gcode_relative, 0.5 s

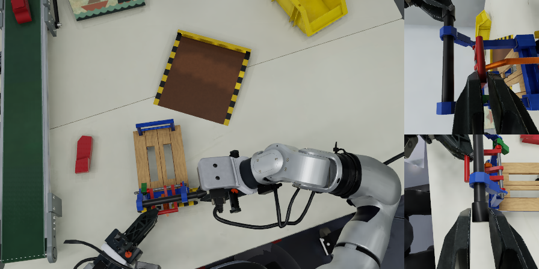R 234 -23 170, 10 71 -70, 99 -16 -2, 15. L 236 74 135, 52 -86 -3, -4 1 -100, 7. Camera 78 37 947, 32 -11 -94, -33 -94 0

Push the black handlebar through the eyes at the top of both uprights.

T1 G91 G1 X1.2 Y13.0 Z0.0 A0.0 B0.0 C0.0 S0.0
T2 G91 G1 X-0.1 Y-0.2 Z0.1 A0.0 B0.0 C0.0 S0.0
